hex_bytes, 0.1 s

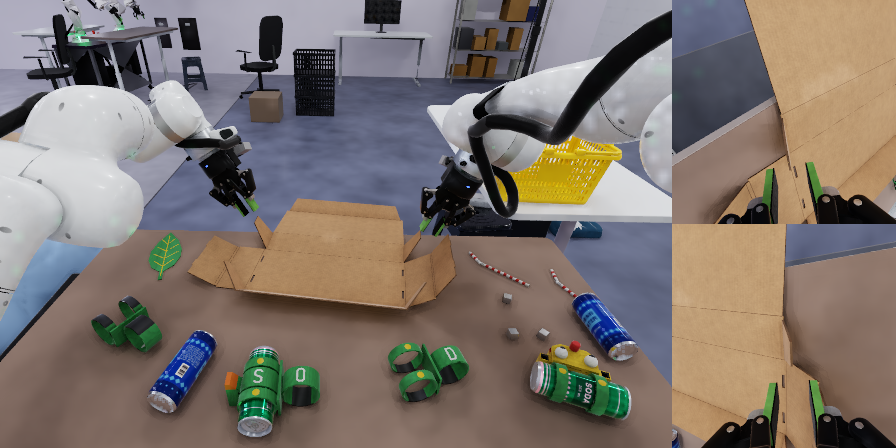R 235 493 760, -37 93 5, 93 37 -6, 32. L -222 500 853, 52 83 -17, 82 -55 -18, 32. Camera 595, 1 54 84, 100 -1 0

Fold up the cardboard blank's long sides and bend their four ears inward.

8508508068D07B8814A39800800800800800800A38
